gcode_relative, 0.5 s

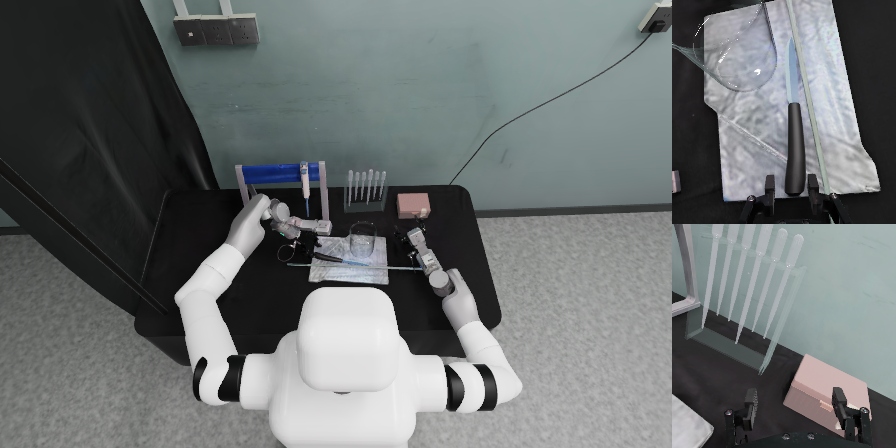R 590 -218 98, 94 33 -11, 35 -87 36, 70. L 499 100 61, -1 -52 -85, -99 14 -8, 32. Camera -136 5 1222, 54 2 -84, 3 -100 0

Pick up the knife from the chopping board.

T2 G91 G1 X-2.1 Y-2.1 Z-3.6 A0.5 B1.4 C-1.6 S30.8
